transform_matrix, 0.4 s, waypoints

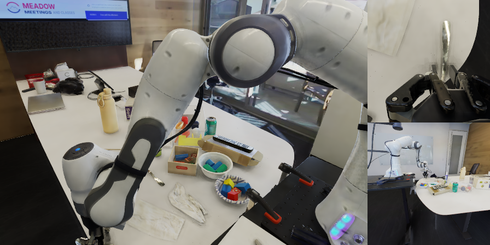R 465 456 18, -2 -2 -100, -72 70 0, 30. Camera 12 542 648, 67 -58 -46, -65 -76 2
matrix: -0.697 -0.717 -0.018 0.465 -0.717 0.697 -0.023 0.456 0.029 -0.003 -1.000 0.018; gripper: 0.030

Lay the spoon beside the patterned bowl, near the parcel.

matrix: -0.698 -0.716 -0.001 0.468 -0.716 0.698 -0.003 0.461 0.003 -0.002 -1.000 0.015
